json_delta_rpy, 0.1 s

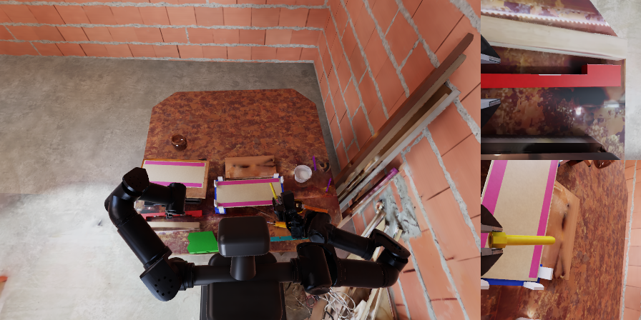R 339 -177 173, 77 22 -60, 27 -96 -2, 17. L 346 369 36, -1 34 -94, 100 2 0, 38. Camera -90 4 1328, 49 -1 -87, -4 -100 -1

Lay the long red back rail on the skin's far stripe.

{"right": {"grip": 0.00}, "left": {"position": {"x": 0.3, "y": 0.6, "z": -3.5}}}
